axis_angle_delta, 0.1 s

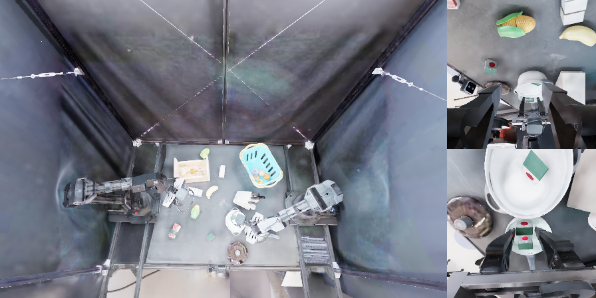R -124 -158 39, 5 14 -99, 91 -41 -1, 43. L -2 193 197, -24 -52 -82, 91 -42 0, 45. Camera -231 10 1258, 44 -1 -90, 1 -100 1

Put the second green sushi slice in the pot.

right position: 0.1 0.2 1.6; rotation: -0.12 -0.57 -0.81 0.3; gripper: 4.2
left position: 0.0 0.0 0.0; gripper: 4.4
